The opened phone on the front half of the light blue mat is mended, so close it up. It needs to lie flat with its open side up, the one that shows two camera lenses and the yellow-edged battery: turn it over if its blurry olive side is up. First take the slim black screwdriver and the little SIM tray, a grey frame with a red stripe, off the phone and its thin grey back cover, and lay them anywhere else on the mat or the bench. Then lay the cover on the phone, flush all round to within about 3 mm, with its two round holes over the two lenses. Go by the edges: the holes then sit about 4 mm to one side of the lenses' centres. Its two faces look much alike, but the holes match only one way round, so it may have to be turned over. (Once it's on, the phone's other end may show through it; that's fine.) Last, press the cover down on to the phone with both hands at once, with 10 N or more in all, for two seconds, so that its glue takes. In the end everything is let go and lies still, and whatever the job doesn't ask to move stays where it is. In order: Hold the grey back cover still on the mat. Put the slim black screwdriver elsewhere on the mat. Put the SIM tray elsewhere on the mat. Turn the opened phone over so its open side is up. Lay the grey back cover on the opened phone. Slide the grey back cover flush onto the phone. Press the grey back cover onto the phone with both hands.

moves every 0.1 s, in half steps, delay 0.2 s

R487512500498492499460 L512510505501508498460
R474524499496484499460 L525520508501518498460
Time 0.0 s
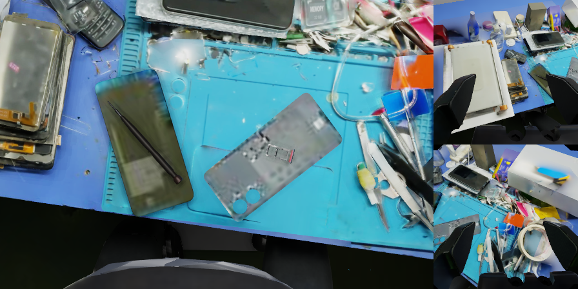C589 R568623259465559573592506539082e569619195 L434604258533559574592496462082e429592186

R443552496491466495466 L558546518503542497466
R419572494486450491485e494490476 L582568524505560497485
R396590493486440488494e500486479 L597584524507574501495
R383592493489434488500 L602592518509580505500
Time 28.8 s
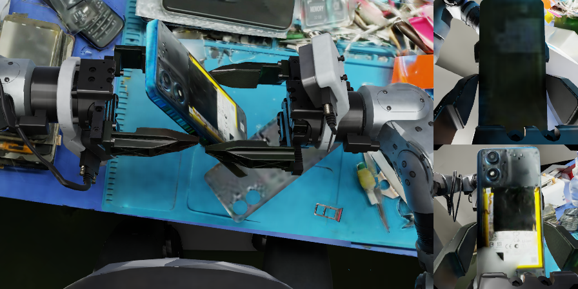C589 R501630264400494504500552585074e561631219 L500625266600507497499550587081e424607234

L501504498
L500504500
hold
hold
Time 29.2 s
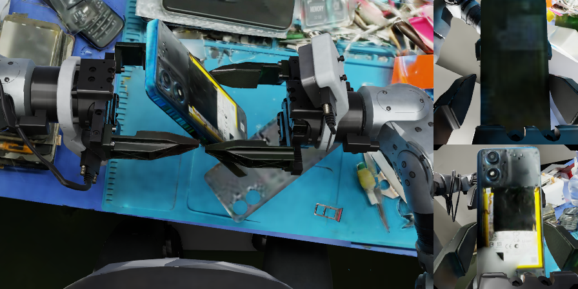C589 R501630264400494504500552585074e561631219 L500625266600507497499550587081e424607234

L494506498
L487508497
L470514493499498502500
L457518492496496502500
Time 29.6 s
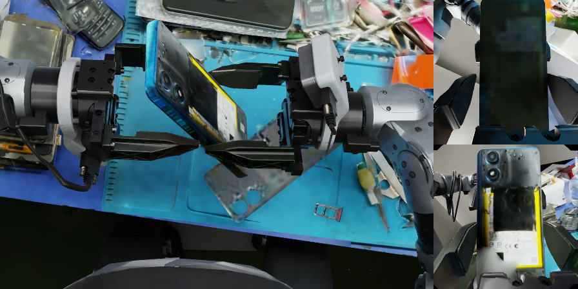C589 R501630264400494504500552585074e561631219 L500626265600507496500551586081e424607233

L450516500485484506500
L453510510474474507500
R503498503 L456502518457462508500
R507496504 L461498522447456507500
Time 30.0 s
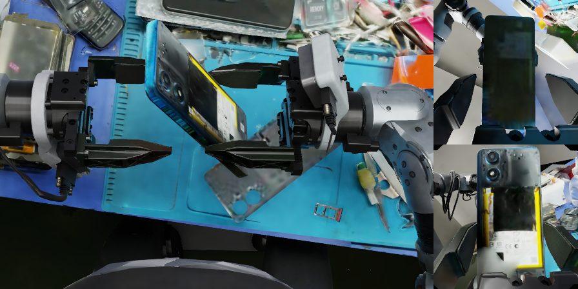C589 R501630264400494503500552585074e561630219 L491630265599512504490558581081e422602229

R512502505504494495490 L459500523438452508500
R513508506508490491490 L459500523437452507500
R500530503521480475490 L459502521435452506460
R488552498530472465490 L458504519434452504460
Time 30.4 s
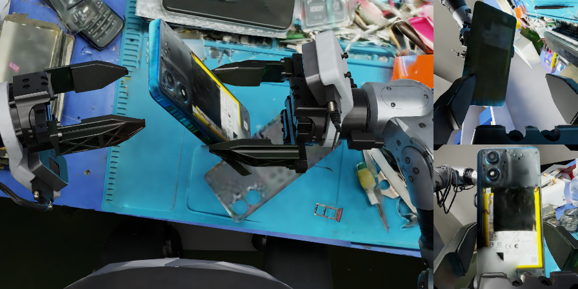C589 R502629264400495500498550586074e562630222 L484630269594524525466578552081e421592226

R480568496537464456490 L455506517432452503462
R478578495540462453490 L453508515432452503482
R478580495541460451490 L452508514435456503493
R481582495541460451490 L453506513438458503500
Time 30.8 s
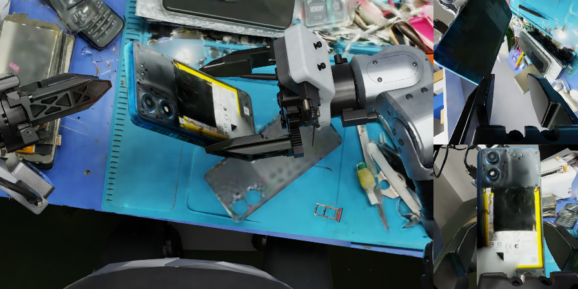C589 R499637264403518481488533594074e562627230 L476631272584540537454588508032e422583224

R480580496541460451490e486474557 L463504510452468501500
R480580496541460451490e481474557 L472500508466478500500
R480580496543460452490 L484500507483488499500
R480580499543462452490 L491498505493494499500
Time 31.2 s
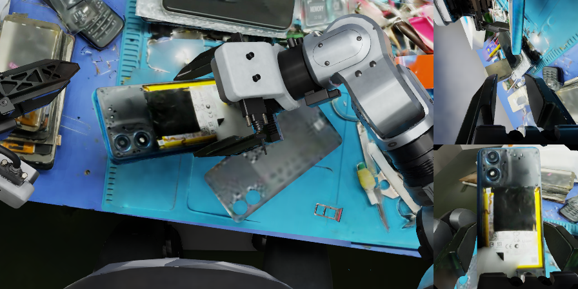C589 R495649263420550467470514594074e558624240 L470633273575554538453584472031e423580223

R480578502541462454490 L493500505
R485576506541466454490 L495500503
R492572506531476466490 L493500505
R498566509523484475490 L495500503
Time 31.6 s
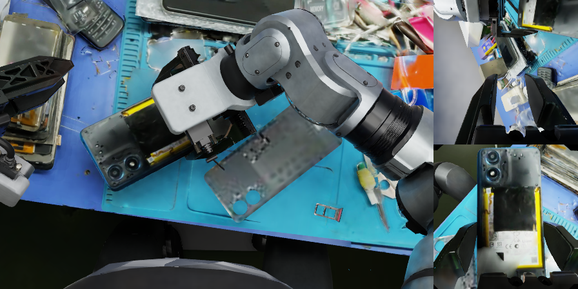C589 R490661261445575464449504586074e552621248 L469632273575555537454583469031e423580223

R501552511515494489490 L496500505
R501538514509498495490
R501522511507500498490e496498505
R499516510
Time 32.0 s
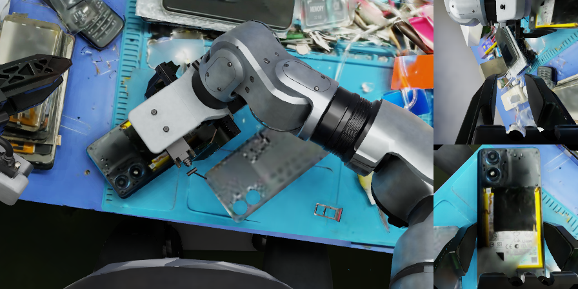C589 R490669261455583466444503583074e548621250 L469632274575555538455583469031e423580223

R499508507
R502508507
R502508507501504498514
R503508505501504498508
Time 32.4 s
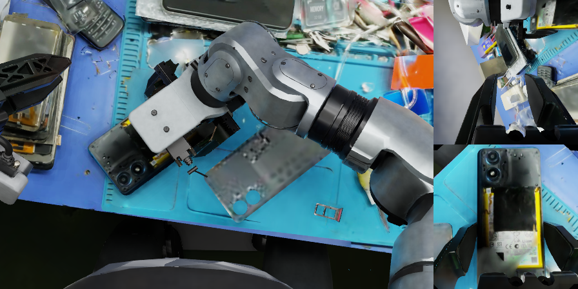C589 R490671262455584468442500582074e547621250 L469632274574555538454583469031e423580223

R503508505501504498507
R505508507
R505508507
R505506507
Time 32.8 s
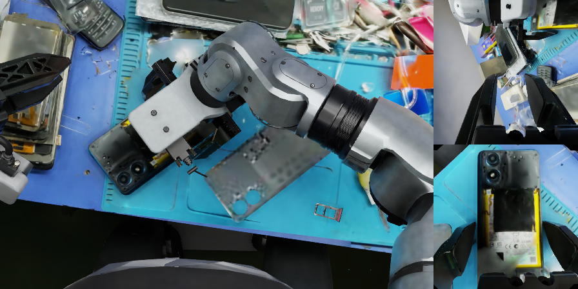C589 R489671262455583468442500581080e547621250 L469632274574555538454583469031e423580223

R505506504
R505506504
R505506504
R505506504
R505506504
R505506504
R505506504
R505506504
R505506504
R505506504
R505506504
R505506504
R505506504
R505484504 L501510496492494501500
R505462504 L505520491482488503500
R506458502 L514544480462476505500
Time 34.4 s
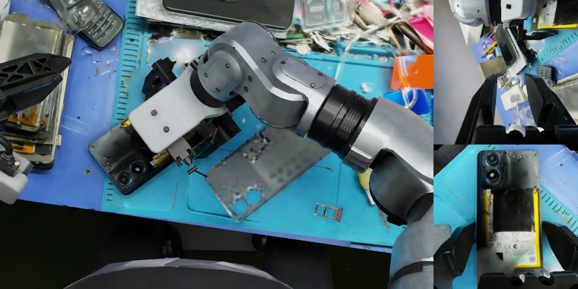C589 R489671262455584468443500582081e548621250 L468633274574556539454583467031e422580223

R500460503 L520562470445468506500
R529470496502498504500 L524572462434462504500
R557474491503496505500 L523572460431460505500
R592482481502494507500 L517556467445468503500
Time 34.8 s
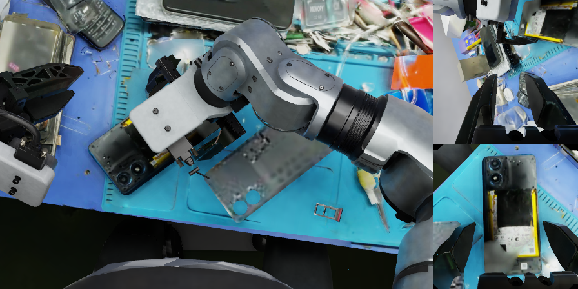C589 R492666262456584469444501583081e552619249 L471642270566568533460569439031e422583224

R604486472504490508500 L510542472461476503500
R610490472503488505500 L503522484479488503500
R604490472505488504500 L503510490490496502500
R576490481503490503500 L502502494
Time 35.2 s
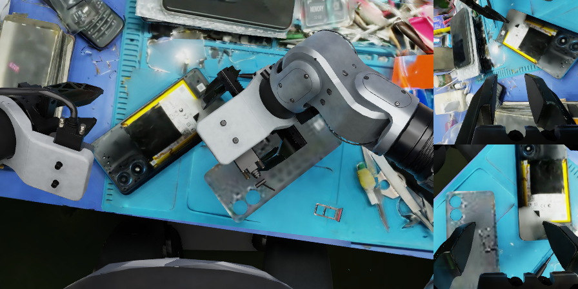C589 R509666258456584468443502582081e564616244 L473649266560576525470550419031e421588224

R553490490503494503500e532466480 L505500494
R520490498503496503500e514478496 L505500494
R511496499 L504500495
L503500497
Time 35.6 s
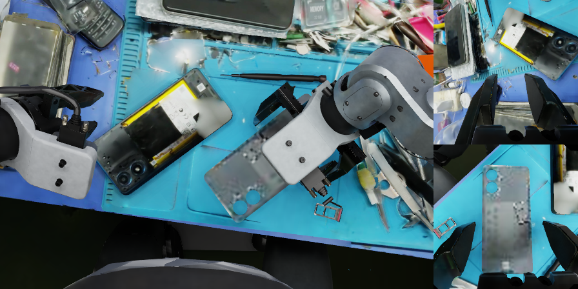C589 R524665254458584466439502579081e573611237 L474650266559577524471548417031e421589225

hold
R500496503
R500496503
R500498503
hold
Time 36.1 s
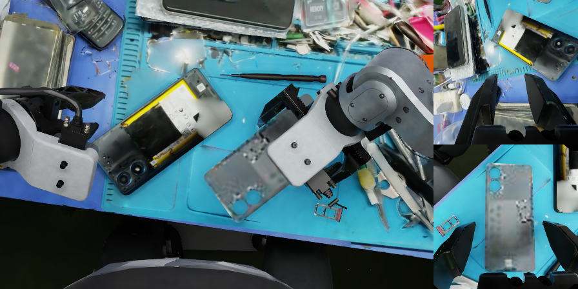C589 R523665254458584466439502579081e573610237 L474650265559577524471548417031e421589225

hold
hold
hold
R500506503
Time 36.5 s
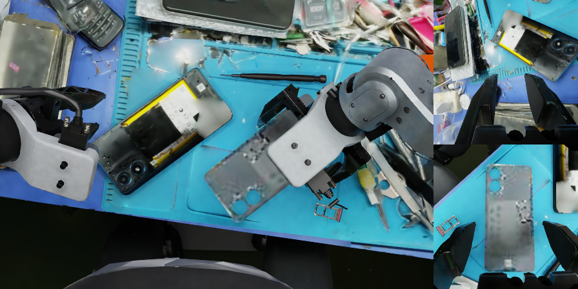C589 R523665254458584466439501579081e573610237 L474650265559577523471548417031e421589225

R500512503
R499524502
R497534497500500500500
R498536496
R501534496
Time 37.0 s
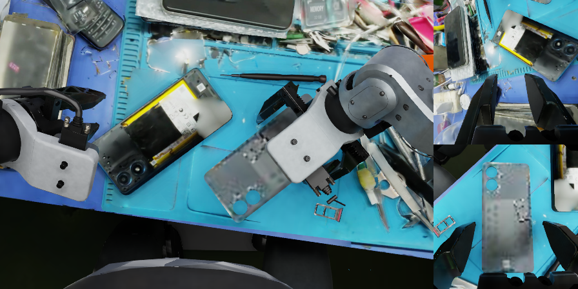C589 R523667255456583467440500580081e572611237 L474650265559577523471548417031e421589225

R501526496
R502520494
R502512494
R502510494
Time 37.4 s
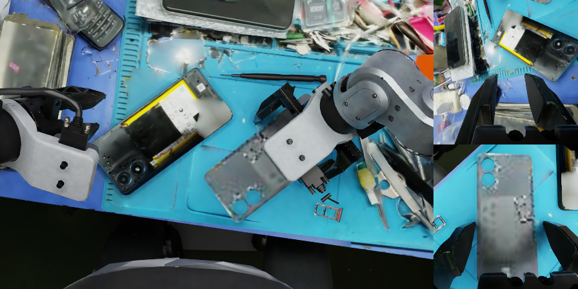C589 R523671255456583467440500580081e571613238 L474650265559577523471548417031e421589225

R502510494
R502510494
R502508494500500497494
R502508494500502497494
R501508496500502497488
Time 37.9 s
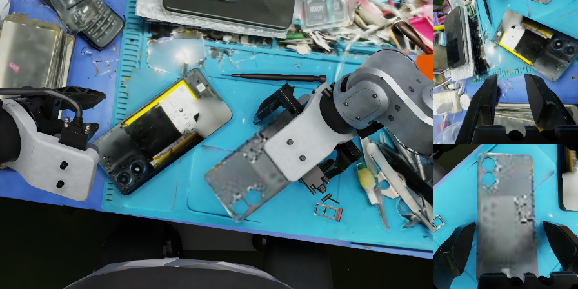C589 R523671255456583467440500580080e571613238 L474650265559577523471548417031e421589225

R500508497500502500488
R500508497500502500489
R500508497500502500494
R500508497500502500494
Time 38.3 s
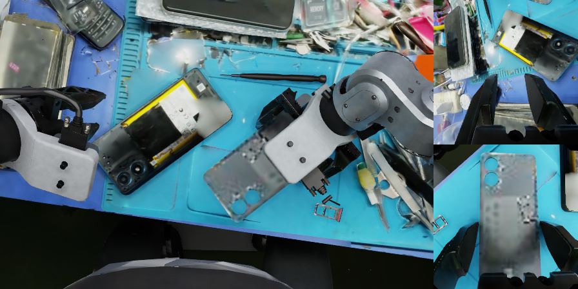C589 R523671254456583466439500579073e571613238 L474650265559577523471548417031e421589225

R501508498500502500494
R501508498500502500504
R501508498
R500508497
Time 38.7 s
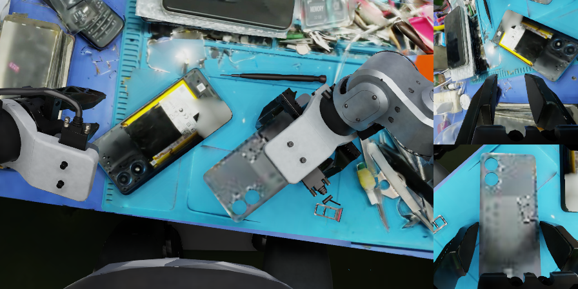C589 R523671254456583466439500579073e571613238 L474650265559577523471548417031e421589225

R500508497
R500508497
R501508498
R501508498
R501508498
R500508497
R500508497
R501508498
R501508498
R501490498
R500470497
R497466497
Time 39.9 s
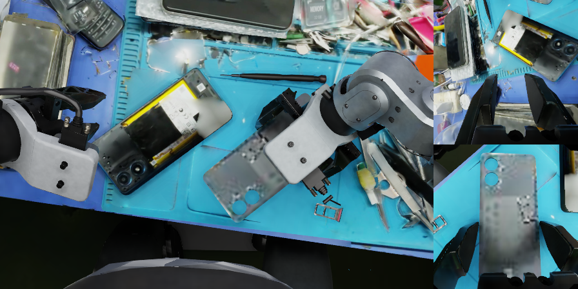C589 R523671254456583467439500579073e571613237 L474650265559577523471548417031e421589225

R488470495
R462472499497500500500
R439470501
R409474499496502499500
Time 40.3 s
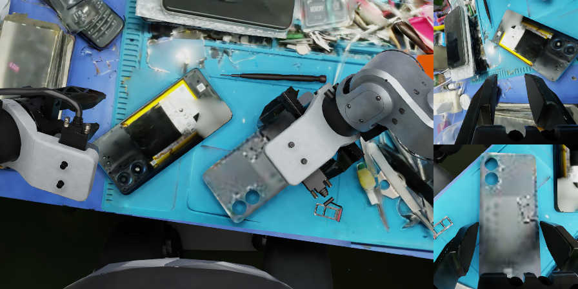C589 R522667254457584468440500580073e572612238 L474650265559577523471548417031e421589225

R397486495496502499500
R419496494
R447502497
R479504500
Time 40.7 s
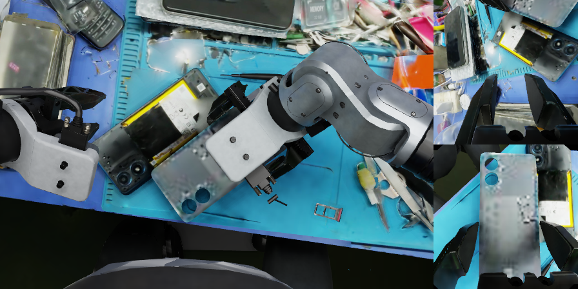C589 R504662254455583466441501580073e565615244 L474650265559577523471548417031e421589225

R489502501
hold
hold
hold
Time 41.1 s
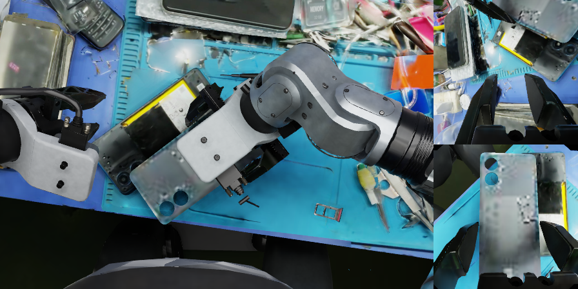C589 R502663254456583466442503581073e561617246 L474650265559577523471548417031e421589225

hold
R498498499500500500504
hold
hold
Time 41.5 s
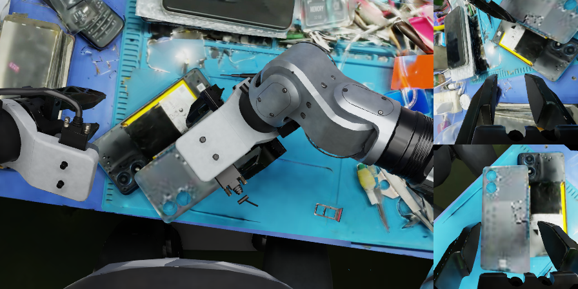C589 R502663255456583466441502581066e561617246 L474650265559577523471548417031e421589225

R500500500500500500514
hold
R500500500500500500494
R500500500500500500488
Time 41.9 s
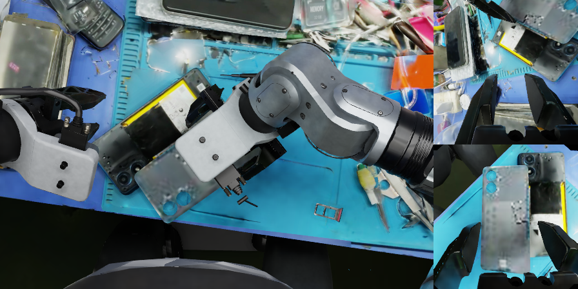C589 R502663255457583466441502581076e561617246 L474650265559577523471548417031e421589225

R500500500500500500492
hold
hold
R498502499503500503518
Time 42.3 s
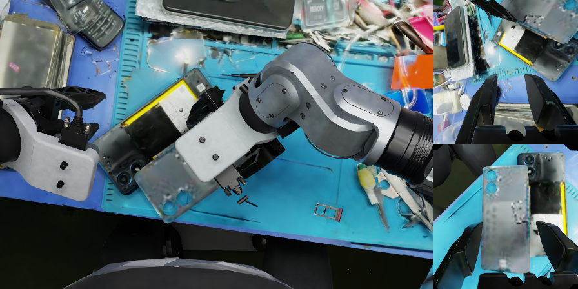C589 R502663255457583466441502581064e561617246 L474650265559577523471548417031e421589225

R498506496506502505518
R496512489514502509511
R496518486520504514500
R496522486519502511500
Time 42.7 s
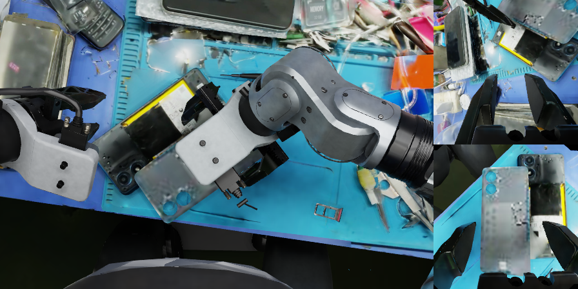C589 R501664254454583469442498582081e562617244 L474650265559577523471548417031e421589225

R496522492514500509500
R498520496507498504500
R501522496
R503518497
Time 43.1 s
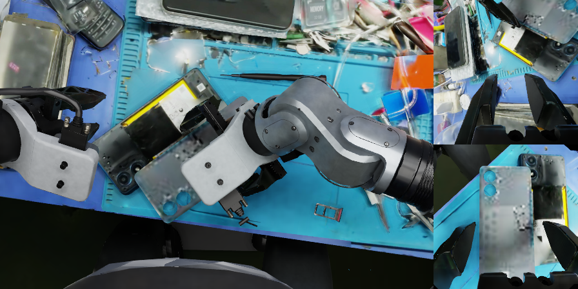C589 R500667252449583477443487581081e564619241 L474650265559577523471548417031e421589225

R501514496
R501508496
R501506496
R500504497
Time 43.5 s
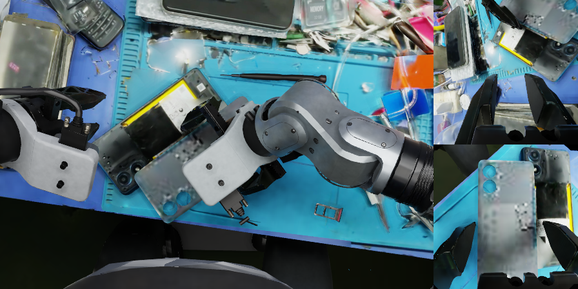C589 R501669252449583478443487581081e564620241 L474650265559577523471548417031e421589225

R498504499
R496504502
R495502506
R492502509
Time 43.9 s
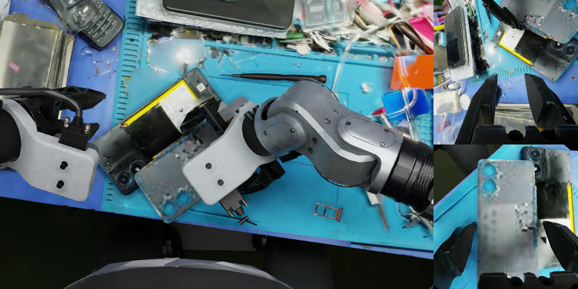C589 R500669253449583478443487581081e563620241 L474650265559577523471548417031e421589225

R492502509
R495502506
R497500503
hold
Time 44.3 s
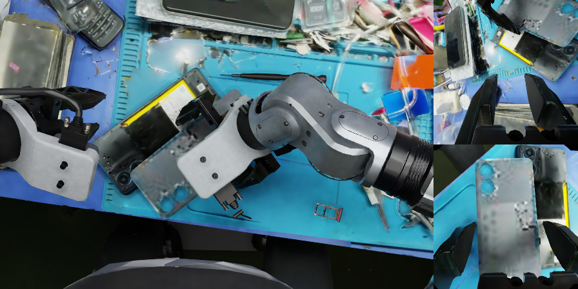C589 R499670255449583478443487581081e562620242 L474650265559577523471548417031e421589225

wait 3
R499500502
R497500503
R495500506
R491500508
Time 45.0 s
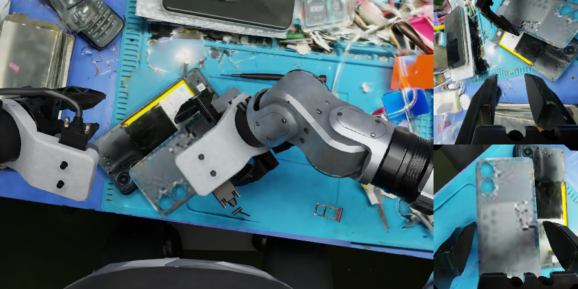C589 R499670255449583478443487581081e561620243 L474650265559577523471548417031e421589225

R488500511
R488500511
R489498509496500499500
R488496508494502498500
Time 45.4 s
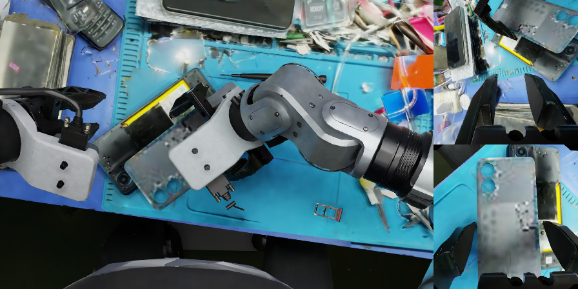C589 R497670257450584478443486581081e560620244 L474650265559577523471548417031e421589225

R488496508493502496500
R489496509491502495500
R494496508493500496500
R496496505
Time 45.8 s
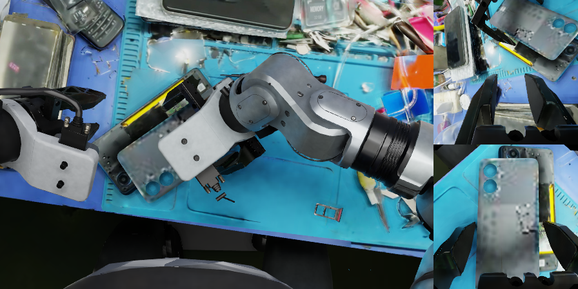C589 R495669259451584476443490581081e557620246 L474650265559577523471548417031e421589225

hold
R497496500
hold
R497498500
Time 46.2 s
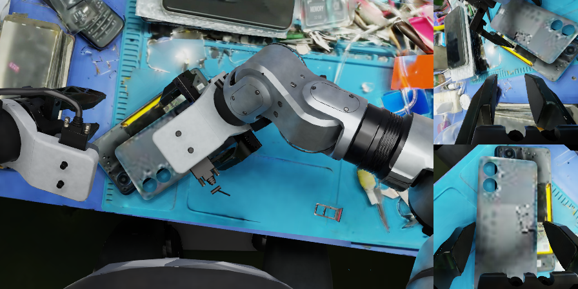C589 R494669259452584474443492581081e555620247 L474650265559577523471548417031e421589225

R499498502
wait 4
R499500502
R497500503
R495498509
R493498512
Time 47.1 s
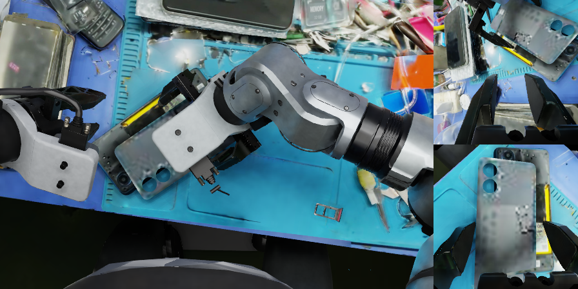C589 R494669259452584474443492582081e555620247 L474650265559577523471548417031e421589225

R490498515
R490500515
R488500514
R491500514
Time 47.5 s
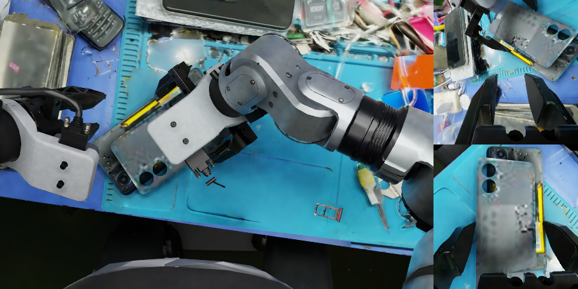C589 R493668262452584474443492582081e553620249 L474650265559577523471548417031e421589225

R492500509
R496500507
R497500503
hold
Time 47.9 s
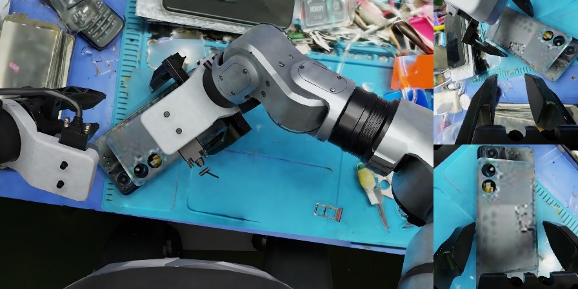C589 R491669264452584474443492582081e551619250 L474650265559577523471548417031e421589225

R498500499498500499500
hold
R501500498495500496500
R504502498494500495500
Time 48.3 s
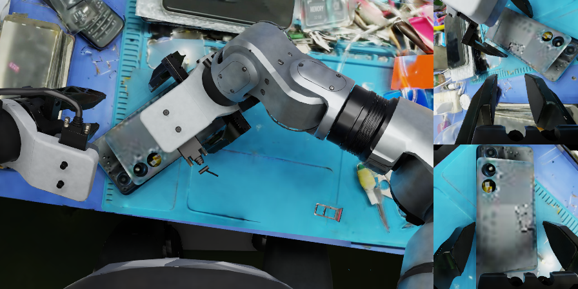C589 R491668264452584474443493582081e551619250 L474650265559577523471548417031e421589225

R506504500492500494500
R506506500491502495500
R504504498493500496500
R501504498495500496500
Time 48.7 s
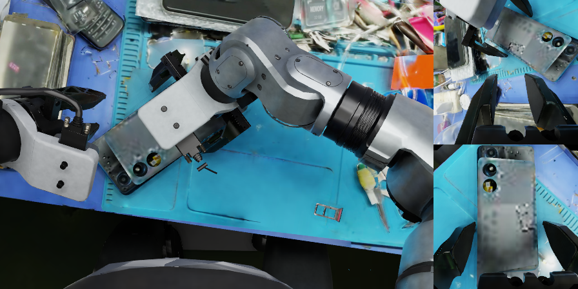C589 R492669264454584471443497582081e550619251 L474650265559577523471548417031e421589225

hold
hold
hold
hold
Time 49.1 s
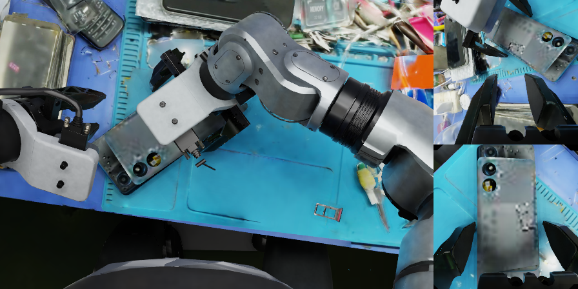C589 R492669264455584470443500582081e549619251 L474650265559577523471548417031e421589225

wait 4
R501500498498500499500
hold
R501500498496500499494
R500500500497500500494
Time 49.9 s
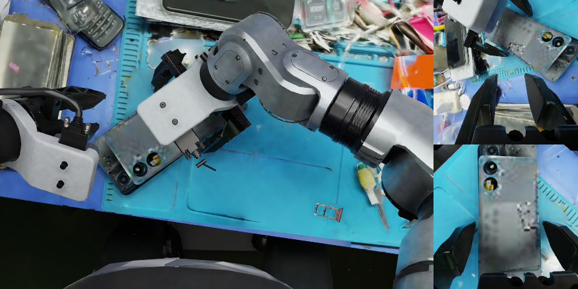C589 R492669264456584469443501582081e549619251 L474650265559577523471548417031e421589225

R500500500497500500488
R500498500500500500488
R500498500500500500489
R500498500500500500494
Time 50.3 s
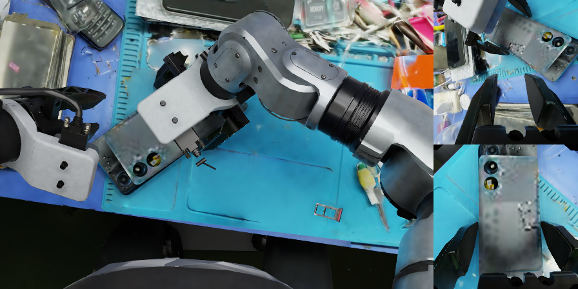C589 R492669264456584468443502582074e549619251 L474650265559577523471548417031e421589225

R500500500500500500494
R500500500500500500494
R500500500500500500504
hold
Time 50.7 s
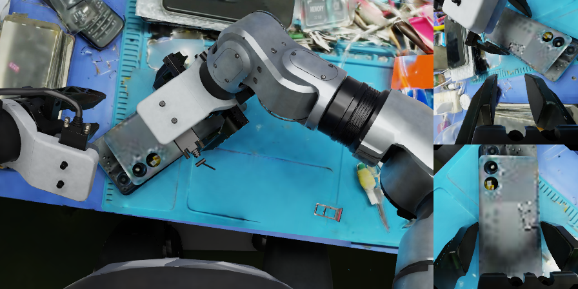C589 R492669264457584468443502582074e549619251 L474650265559577523471548417031e421589225

hold
R500498500
hold
R498496499
R497494497
R494496495
R493498496
R493500496
R493500496500498500500
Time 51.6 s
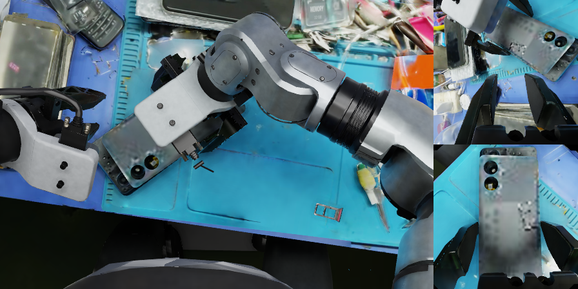C589 R492669263457584468443502582074e549619251 L474650265559577523471548417031e421589225

R495500496
hold
hold
hold
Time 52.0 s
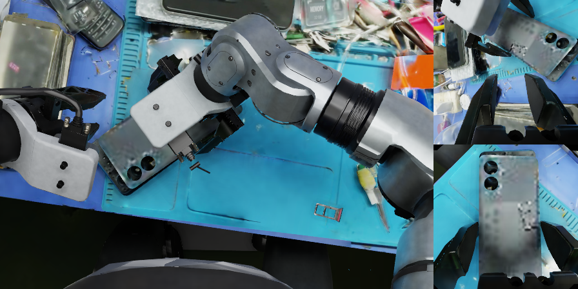C589 R491668263456584467443502582074e548619251 L474650265559577523471548417031e421589225

R498502499
R497502497
R494502495
R490502494502498501500
R486500491
R486502491
